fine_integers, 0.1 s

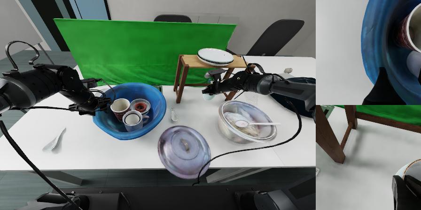R 480 -252 143, 64 17 -75, 30 -95 4, 8. L 302 279 167, 30 0 -96, 22 -97 7, 48. Camera 6 43 527, 68 -3 -73, -1 -100 3
48027,-25190,14267,-28430,-4609,-10812,805,30192,27863,16694,30521,3601,4615,4754

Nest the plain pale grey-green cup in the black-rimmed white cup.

46558,-22409,15644,-28347,-4936,-10639,0,29673,30346,17109,30555,3460,4444,4834
